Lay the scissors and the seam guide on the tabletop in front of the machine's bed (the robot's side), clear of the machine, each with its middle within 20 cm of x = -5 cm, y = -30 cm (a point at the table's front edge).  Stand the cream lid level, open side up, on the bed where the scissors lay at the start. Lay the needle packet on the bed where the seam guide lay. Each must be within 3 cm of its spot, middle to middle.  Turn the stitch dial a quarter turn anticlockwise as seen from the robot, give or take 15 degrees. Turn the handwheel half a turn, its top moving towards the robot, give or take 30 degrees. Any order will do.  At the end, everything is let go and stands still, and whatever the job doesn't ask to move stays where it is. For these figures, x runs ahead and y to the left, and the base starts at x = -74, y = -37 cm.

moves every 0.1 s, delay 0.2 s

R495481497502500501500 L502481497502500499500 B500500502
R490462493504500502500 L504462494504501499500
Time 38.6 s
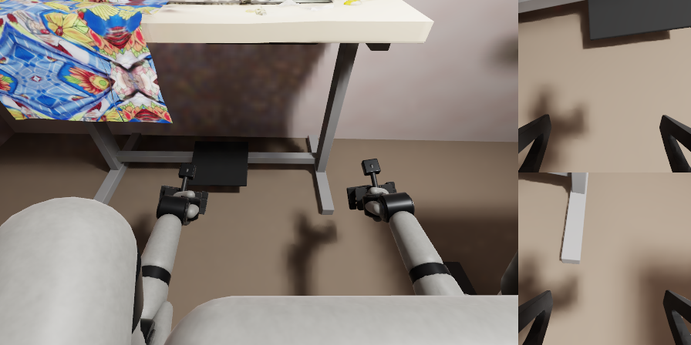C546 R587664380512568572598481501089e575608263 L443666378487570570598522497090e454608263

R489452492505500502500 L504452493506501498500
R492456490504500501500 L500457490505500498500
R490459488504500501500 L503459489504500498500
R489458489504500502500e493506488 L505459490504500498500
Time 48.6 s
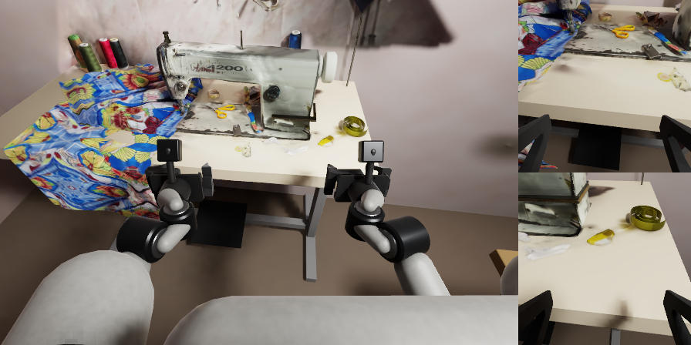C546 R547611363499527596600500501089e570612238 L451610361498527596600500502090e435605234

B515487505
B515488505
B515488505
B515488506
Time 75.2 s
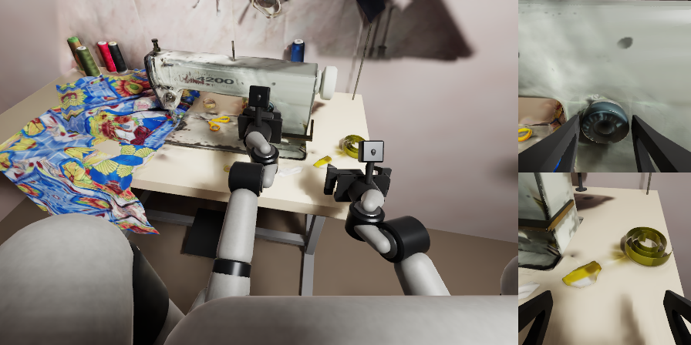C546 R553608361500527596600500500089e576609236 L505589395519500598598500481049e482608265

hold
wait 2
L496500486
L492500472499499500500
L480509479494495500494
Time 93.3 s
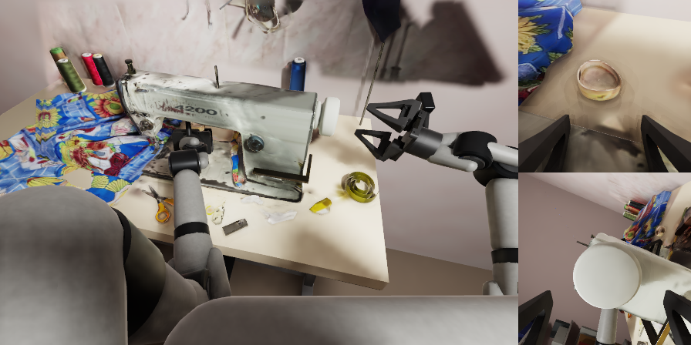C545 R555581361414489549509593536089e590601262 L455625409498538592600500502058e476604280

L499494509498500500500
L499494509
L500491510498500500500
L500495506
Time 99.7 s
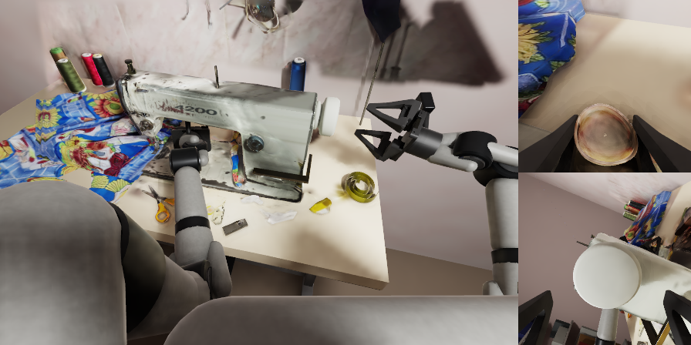C545 R555581361414489549509593536089e590601262 L454625411497536593600500504044e476604281

L499503470
L499503470
L500504476
L500503482
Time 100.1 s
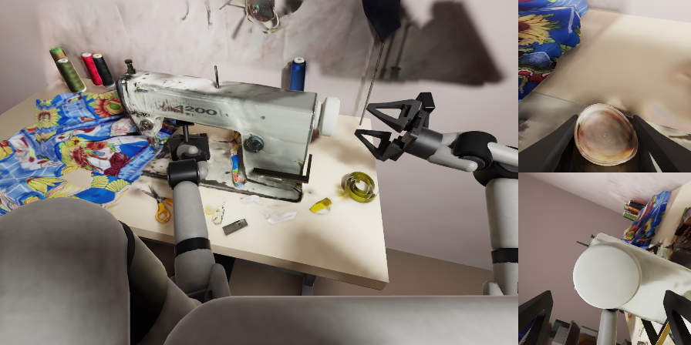C545 R555581361414489549509593536089e590601262 L454624401496535594600500504044e477609273

L501503490500500500516
L500502496500500500516
L500501499500500500510
hold
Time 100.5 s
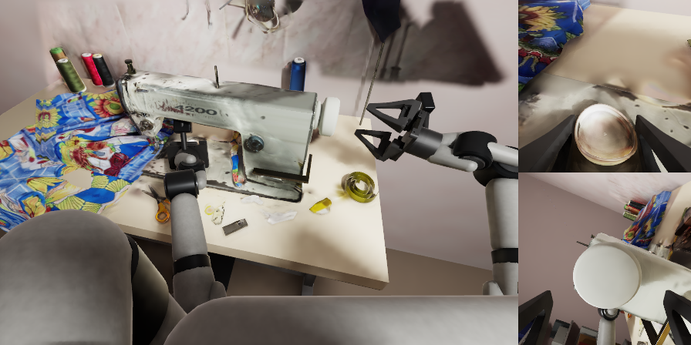C545 R555581361414489549509593536089e590601262 L454625396496535594600500505053e478612266

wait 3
L500501486
L501500474
L501499465
L502494464
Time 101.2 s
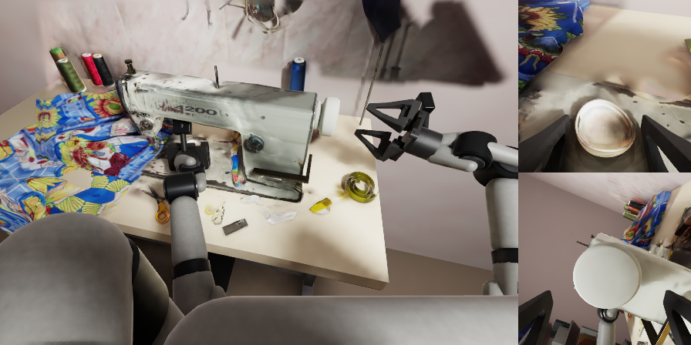C545 R555581361414489549509593536089e590601262 L455624392496534594600500505058e478613263

L501494476
L501485473
L503474463
L502468461
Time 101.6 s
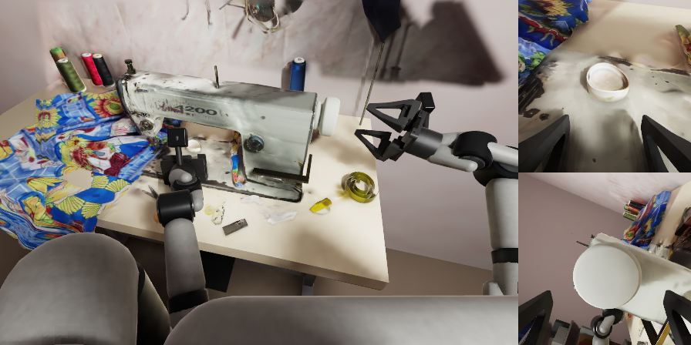C545 R555581361414489549509593536089e590601262 L455622379496536593600500505058e478616250

L501479467e487501474
L500489482e487499486
L499495494
L498499500
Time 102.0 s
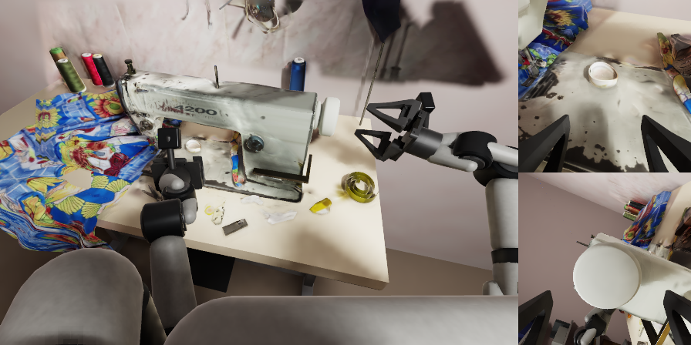C545 R555581361414489549509593536089e590601262 L456613367497534594600499504058e476617242

L498498501
L497499500
L497499500
L497499500
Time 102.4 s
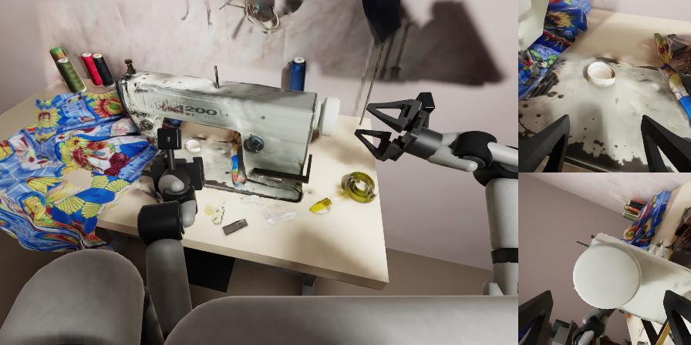C545 R555581361414489549509593536089e590601262 L457612366497534594600499503058e474617240

hold
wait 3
R485498503
R474498505
R476497503
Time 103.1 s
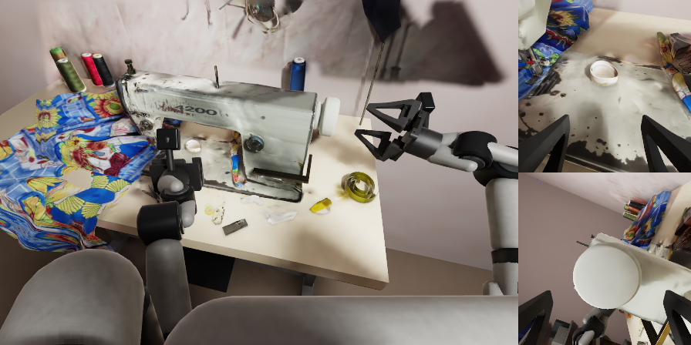C545 R554581361414490549509593536089e590601262 L456612366496535594600500504058e474617240

R482496504
R483498505
R482497503
R490496503e500498501
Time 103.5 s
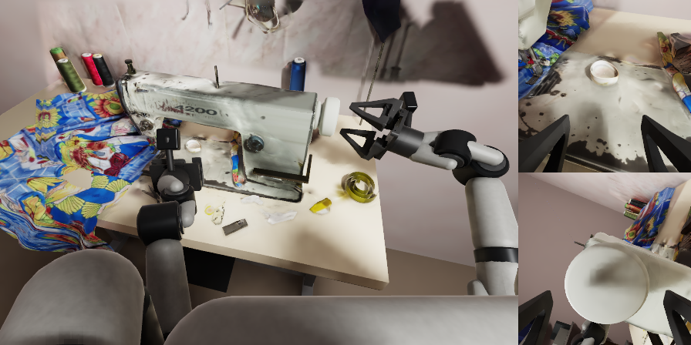C545 R546581363413489549509593535089e587603263 L456612366496535594600500504059e474617240

R492497503
R491497502
R491496502
R492496502
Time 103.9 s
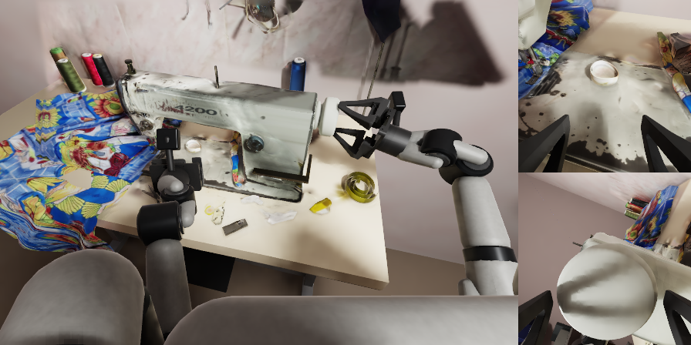C545 R541581364413489549508593535089e586603264 L456612366496535594600500504059e474617240

R492497503
R491497503
R494496502
R497496501501501499492
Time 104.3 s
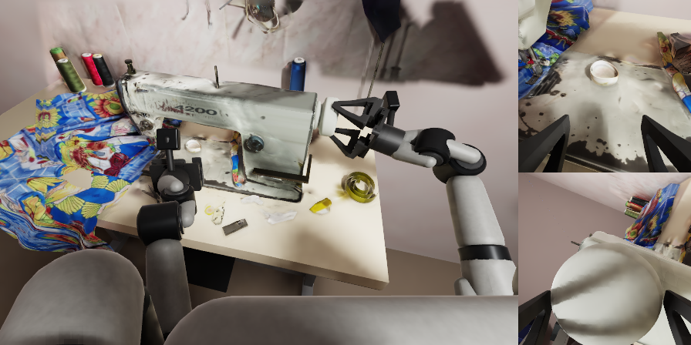C545 R538581365413489549508593535089e585603264 L456612366496535594600500504059e474617240

R499496501501501499492
R499497500501500499485
R499498500501500500485
R499498500500500500485
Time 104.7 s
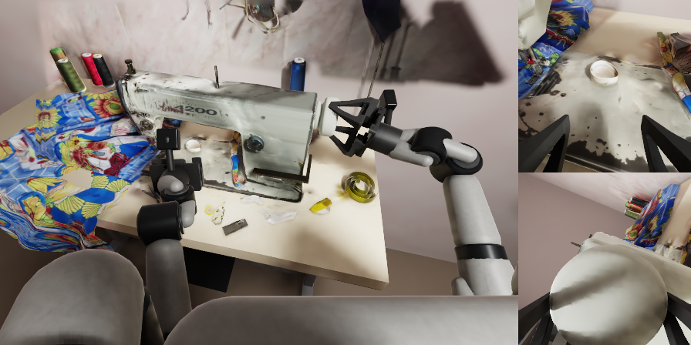C545 R538581365413489549509593536081e584604265 L456612366496535594600500504059e474617240

R499498500500500500492
R499498500500500500492
R499498500508499497492
R499497500515498495490
